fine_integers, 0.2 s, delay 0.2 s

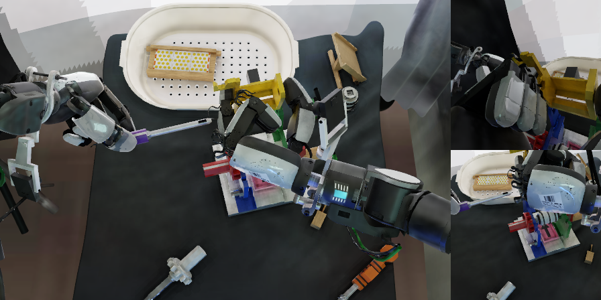R 492 12 207, 96 18 -23, 18 -98 -3, 67, tips 10 119 82, 14 26 89, 20 76 14, 36 76 4, 53 77 -6. L 437 201 125, 8 -97 -24, 69 23 -68, 18, tips 43 -92 60, 38 -47 63, 22 -65 6, 36 -66 -10, 51 -64 -22. Camera 148 15 843, 36 5 -93, 8 -100 -2
49205,1189,20661,-23559,-1877,-18621,6656,1028,11882,8218,1396,2578,8852,1999,7606,1374,3588,7632,410,5279,7670,-585,43743,20144,12514,7366,20054,-15097,1768,4287,-9204,6005,3787,-4741,6253,2211,-6531,590,3597,-6599,-1001,5098,-6429,-2229

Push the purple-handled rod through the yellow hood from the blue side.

49217,1175,20666,-23556,-1878,-18625,2232,1013,11943,8214,1391,2552,8854,1999,7606,1374,3588,7633,410,5277,7669,-589,43726,19519,12379,7352,20181,-15269,0,4286,-9204,6005,3787,-4746,6251,2211,-6531,589,3598,-6599,-999,5098,-6429,-2229
